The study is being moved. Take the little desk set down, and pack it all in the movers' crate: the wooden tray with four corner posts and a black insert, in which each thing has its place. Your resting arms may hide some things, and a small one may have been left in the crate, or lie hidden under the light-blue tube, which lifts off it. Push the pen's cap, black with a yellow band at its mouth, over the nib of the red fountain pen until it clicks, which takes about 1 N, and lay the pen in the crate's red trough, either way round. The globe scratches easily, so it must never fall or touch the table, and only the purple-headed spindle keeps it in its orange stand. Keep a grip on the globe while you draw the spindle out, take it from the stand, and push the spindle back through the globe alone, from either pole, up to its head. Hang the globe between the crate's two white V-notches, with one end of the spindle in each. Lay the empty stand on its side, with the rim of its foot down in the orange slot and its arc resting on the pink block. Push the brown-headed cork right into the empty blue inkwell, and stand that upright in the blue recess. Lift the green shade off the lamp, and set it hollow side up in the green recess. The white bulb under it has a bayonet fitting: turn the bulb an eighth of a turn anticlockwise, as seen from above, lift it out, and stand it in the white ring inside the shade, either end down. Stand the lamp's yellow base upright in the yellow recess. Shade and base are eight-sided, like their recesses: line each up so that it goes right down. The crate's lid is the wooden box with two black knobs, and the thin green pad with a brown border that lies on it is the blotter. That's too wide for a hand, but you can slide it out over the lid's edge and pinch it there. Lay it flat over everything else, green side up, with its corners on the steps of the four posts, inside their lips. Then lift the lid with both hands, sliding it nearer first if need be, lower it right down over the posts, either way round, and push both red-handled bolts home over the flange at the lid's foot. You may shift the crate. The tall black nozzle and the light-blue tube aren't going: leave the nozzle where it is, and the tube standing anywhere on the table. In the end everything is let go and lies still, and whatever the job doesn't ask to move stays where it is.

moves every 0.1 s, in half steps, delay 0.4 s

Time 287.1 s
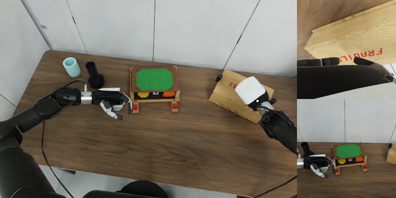C561 R609681353533591525445496583029e623627257 L476675328557500418582502557022e387649298

R539526492501514508500
R516526498500506504500
R502516502e493528495
R500508500e495522494
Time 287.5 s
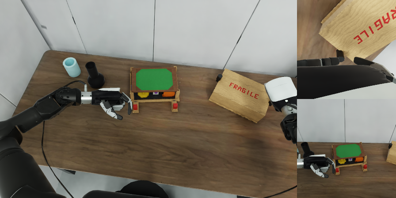C561 R626679350523594524467485593029e624630250 L476675328557500418582502557022e387649298

R502504498
R504504496
R500504498
R500504498
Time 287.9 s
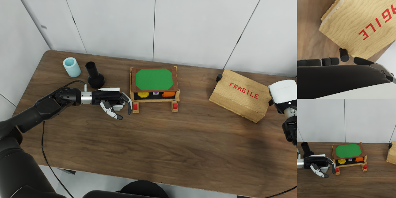C561 R629682350521595524471483594029e624633249 L476675328557500418582502557022e387649298

hold
hold
hold
hold
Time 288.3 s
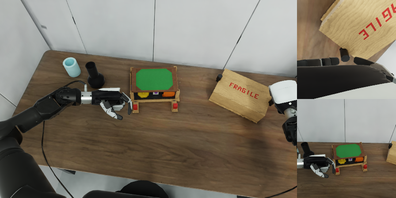C561 R630682350521595524472483594029e624634249 L476675328557500418582502557022e387649298

R502510502
R506518503
R506520501
R504516502
R502514502e492528497
R502514504e490532497
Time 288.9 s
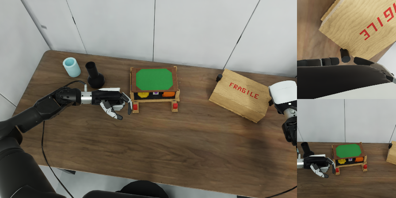C561 R630683350521595523472483595029e623635249 L476675328557500418582502557022e387649298

R502518502
R504516502
R502506502500500500468
R500500502500500500468
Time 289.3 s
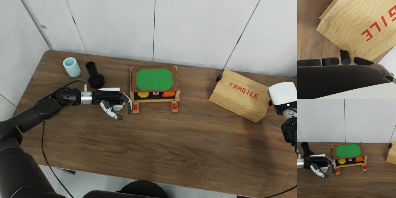C561 R631686351521595524471483594029e622639249 L476675328557500418582502557022e387649298

R500498500500500500486
R500498502500500500486
R500498502502500500486
R498496502
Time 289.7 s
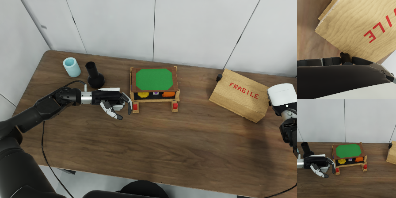C561 R631689351521595523472484595020e621641249 L476675328557500418582502557022e387649299

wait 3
R489500493 L530502517516502502510
R479500488 L560502533533506504510
R470498483 L596496551549510505507
R468500482 L618492561559510505500
R467500480e495526474 L628486564561510505500e602512565
R469500479e491534473 L632488560559510505500e607510560
R469504479 L634488561555508506500
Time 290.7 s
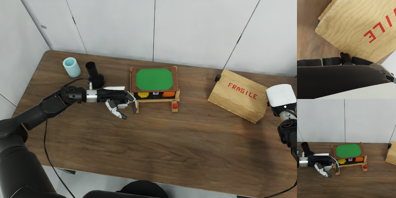C561 R628689349521595523472483595020e621642248 L485678333554520418584495554027e394650304

R464504480 L632486560555506508500
R464500482 L631488558558504512500
R466498482e487534477 L633490553558504514500
R466498484e483542476 L635488551559504520500
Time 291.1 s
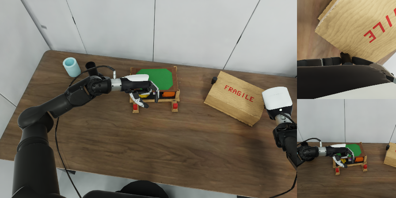C561 R623689346522595523472484595020e621645244 L508679347547556432588479543028e412651315

R466502482 L634488549559502523500
R468500484 L626484544555502524500
R472498485 L617484535553502526500
R479498488e480536484 L596496527543500523500
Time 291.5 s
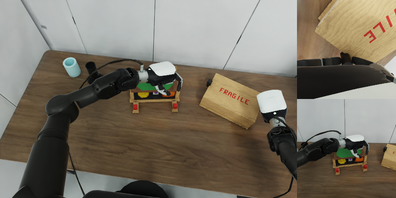C561 R618688343523595523472484595020e620648241 L528679358540581457590473534028e431648322

R483498492e476544483 L578506517534500518500
R485500494 L548516511519500512500
R489498495 L525524503507500505500
R494498499e487520493 L510516503
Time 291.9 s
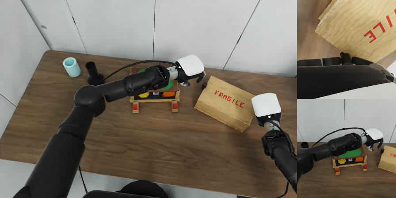C561 R613689340522595523472484595020e618652238 L549678368524597492594479525028e453641325

R496498500e489518495 L500508504
L498504502
hold
hold
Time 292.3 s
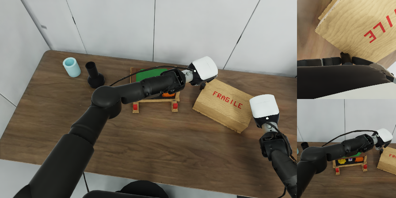C561 R610689339522595523472484595020e615658236 L558680369518598503596481523028e466639323

hold
L502516502
L506526503
L508528501
L508524499
L506518499500502500500
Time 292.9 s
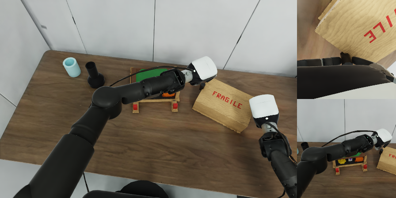C561 R610689338522595523472484595020e614659236 L558681370518598504596481523028e467640323

L504518500
L502518500
L502512500
L502512498
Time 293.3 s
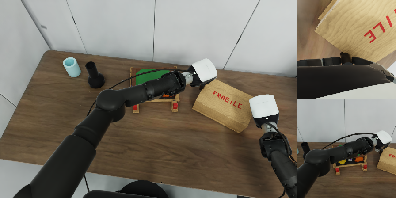C561 R610689338521595523473484595020e614659236 L559686370518598504596481522028e469641321

L502512500
L502510500500500502467
L502506500500500502467
L502502500500500500487
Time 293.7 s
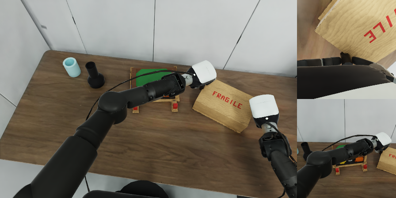C561 R610689338521595523473484595020e614659236 L559688370518598504596482522028e470642320

L502500498500500500487
L500500498500500500486
hold
hold
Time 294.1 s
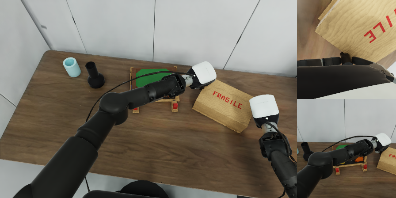C561 R610689338522595522473484595020e614659236 L560689371518598504596482522019e471643320

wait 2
R500466500 L500468500
R500432500 L500434500
R498404504 L500406502
R499384512506498497490e510482521 L501386506
R473394527506492497490e499498540 L467398510504494498490
R448412542506486499490 L435412513504488500490
R420446555506480499490 L404446519502482498490
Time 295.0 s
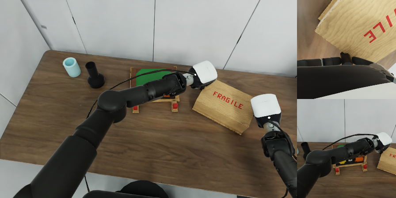C561 R610682337520596519474486595020e616657237 L559683369516599502596484522019e468639322

R405472563504476500490 L387472519500480498490
R397488564502476500490 L377492518500478498490
R395490566502476500490e460522587 L375494518500478498490e397538496
R393490567502476500490e456518588 L377494518500478498490e404546487
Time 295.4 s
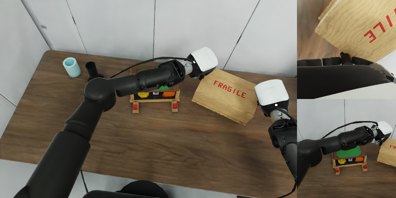C561 R603666343520595523466485593020e615655246 L550666371516598506594483529019e457633327

R391492567500474500490 L379500514498478496490
R393494565500474500490 L381500514498476496490
R391488567502476500490 L381494516500476498490
R389486569504476500490 L383490515500478500490e424534470
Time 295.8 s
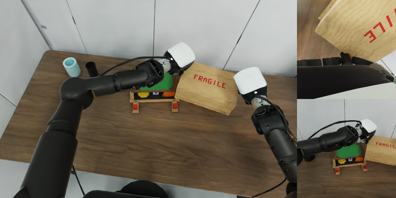C561 R584665355516595526453484587020e609657260 L527665375515599509589483542019e439635327

R387486569504476502490 L383490515500478498490e428542466
R391490565502476500490 L387496513500476496490
R390494563500476500490 L389500513500476498490
R402494557500480500490 L405498511500480498490e448528466
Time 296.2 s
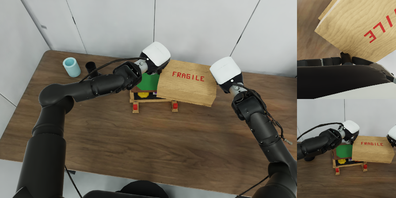C561 R564665367512595528440485578020e600658275 L504665378513599510581483556019e423640324

R413492550502482500490 L417498511502484500490e462536466
R441506533502488500490 L444512506500488498490
R464520520500492500490e486488518 L466524502498494498490
R481522508e499490506 L484522500
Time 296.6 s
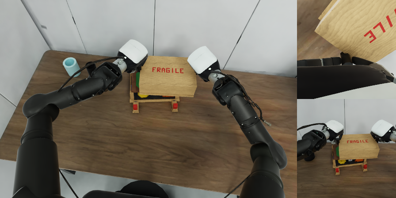C561 R544665378507595529429485568020e590657287 L484666380512599511572484568019e412645318

R493514505 L494516501e512542483
R496506502 L498510500e520548482
R498506502 L506510497
R500504502 L506506497
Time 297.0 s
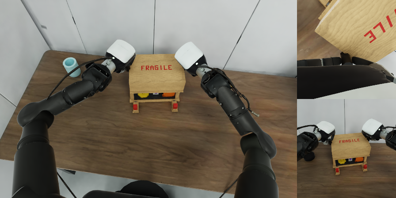C561 R537668382506595529425485564020e585655293 L476669381512599512568483572019e408650314

L506500499
L504498500
L504496500
L504496502
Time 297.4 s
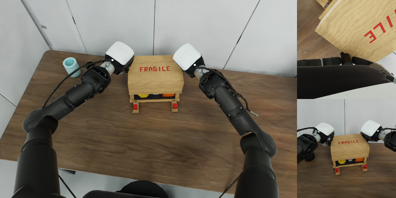C561 R536670382506595529424485563020e585655293 L475671381511599512568483572019e409655311

L504496502
L504498500
hold
hold
R498502502502502500490 L498502504502500500490
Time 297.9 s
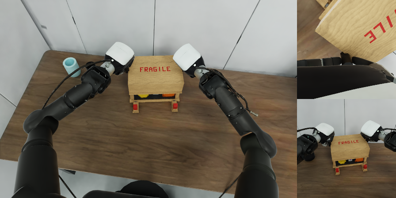C561 R536670383506595529424485563020e585655293 L476671381511599512568483572019e409656311

R496506502 L493504509
R496510500 L494510505
R496516498 L498514500e516534484
R498518498 L500516500e520540482
R498518498 L502520498
R498520498 L502522496
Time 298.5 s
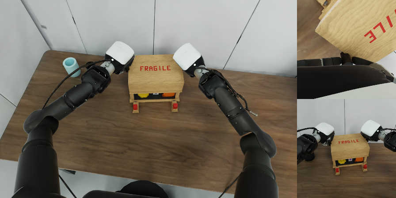C561 R536670383507595531424484564020e585655293 L476671382512598514568482571019e410657311

R496522498 L500520498
R496522496 L498520498e513526486
R495518494e504500498 L498520498e511524487
R495518494e504498500 L500518496
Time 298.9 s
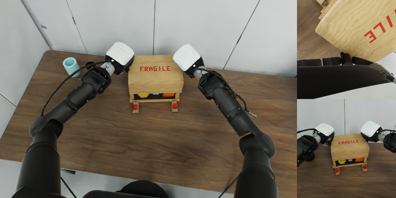C561 R536671384506595532425484564020e584656292 L476672382512598514568481571019e412661309

R495516493 L498516496
R495516493 L498516496
R495516494 L498516496
R495514494 L498516496
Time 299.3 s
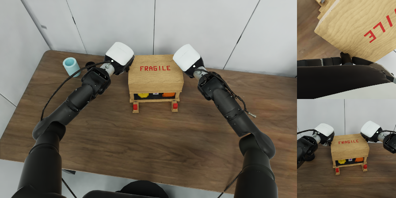C561 R536671384506594534425482564020e585656292 L476672383513598516568479571019e414663308

R495514494 L498516496
R495512494 L498516496
R497500490500500498490 L497500492500500500490
R497486488502500500490 L497486490
R499494490 L497496492500500500490
R500502496 L500502498
R500504500 L498506500e509516491
R498506500 L498506502e509518489
